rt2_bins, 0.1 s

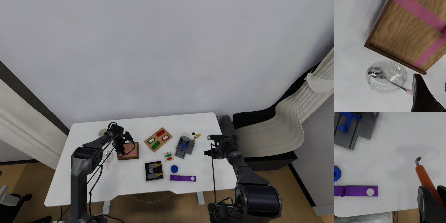R 268 -340 232, 25 -2 -97, -11 -99 0, 12. L 405 233 104, -10 20 -98, -86 -52 -1, 29. Camera -44 -66 1058, 61 -4 -79, -9 -100 -2

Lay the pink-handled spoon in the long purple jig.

0 128 128 128 128 128 128 255 125 136 128 130 130 154 180
